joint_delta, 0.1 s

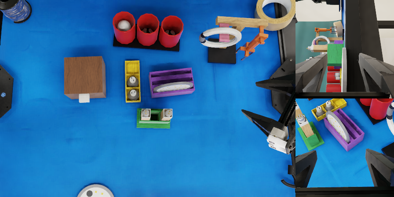R joints 53 -33 46 -56 78 98, -55 -215 245, 43 70 -57, 85 -52 0, 60. L joints -73 67 -23 81 99 -45, -390 139 3, 49 -87 0, 0 0 -100, 37. Camera -145 21 757, 17 -4 -98, -1 -100 4

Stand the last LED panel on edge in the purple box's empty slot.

R500500500500500500501 L506473562497495480499
